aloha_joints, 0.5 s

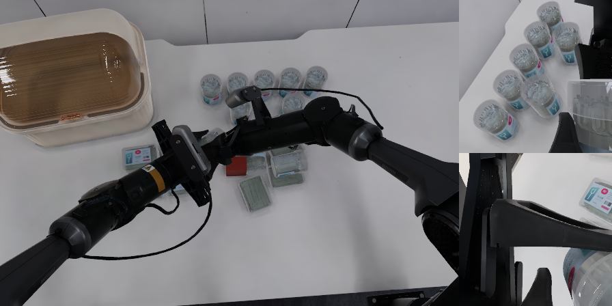R joints 27 112 -71 78 49 -58, 335 44 200, 4 88 -48, 53 -43 -73, 71. L joints -28 92 -40 52 -25 -13, 334 45 203, 55 -68 -49, -83 -43 -35, 49. Camera 85 28 845, 34 -3 -94, -9 -100 0
[-0.495, 1.607, -0.706, 0.903, -0.444, -0.223, 0.50, 0.465, 1.946, -1.240, 1.356, 0.848, -1.017, 0.72]

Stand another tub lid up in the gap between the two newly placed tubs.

[-0.495, 1.607, -0.706, 0.903, -0.444, -0.223, 0.44, 0.463, 1.946, -1.236, 1.367, 0.843, -1.029, 0.66]
